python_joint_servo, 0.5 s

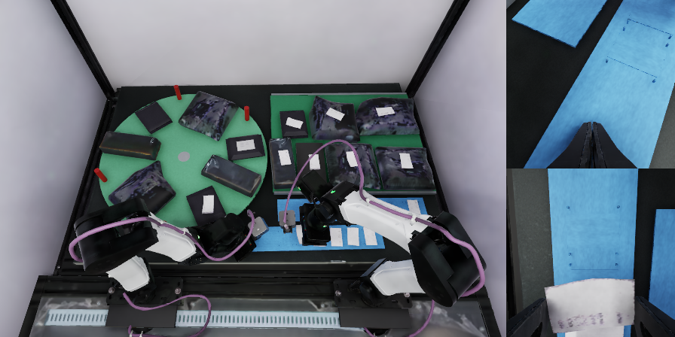R joints 39 78 40 -44 -13 -53, 157 -133 52, -2 26 -97, 100 4 -1, 56. L joints -62 93 20 30 -1 0, 157 5 15, 35 -65 -68, -88 -47 0, 0. Camera -166 -7 965, 51 2 -86, 2 -100 -2
right.servo_j([0.673, 1.354, 0.705, -0.773, -0.224, -0.922])
right.gripper.move(0.056)
left.servo_j([-1.090, 1.615, 0.342, 0.529, -0.014, -0.001])
left.gripper.move(0.000)

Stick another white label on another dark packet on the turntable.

right.servo_j([0.661, 1.326, 0.853, -0.949, -0.227, -0.927])
right.gripper.move(0.051)
left.servo_j([-1.088, 1.624, 0.336, 0.500, -0.005, 0.001])
